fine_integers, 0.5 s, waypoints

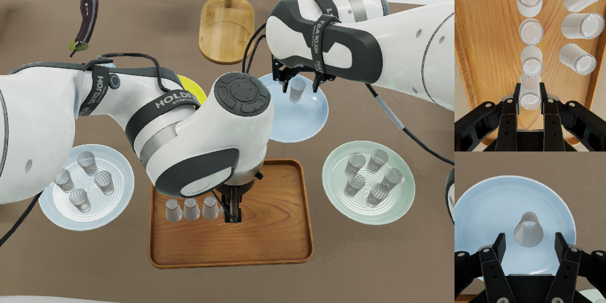R 589 -131 61, -2 1 -100, 8 -100 -1, 61. L 318 1 56, 1 1 -100, 100 10 1, 27. Camera -16 3 850, 49 1 -87, 6 -100 2
58898,-13136,6103,-31254,-1332,283,6140,31820,53,5640,-21080,-23270,-266,2672

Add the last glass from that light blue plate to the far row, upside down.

59823,-13150,5391,-31344,-1333,18,2136,31854,-490,4851,-21046,-23300,-43,19
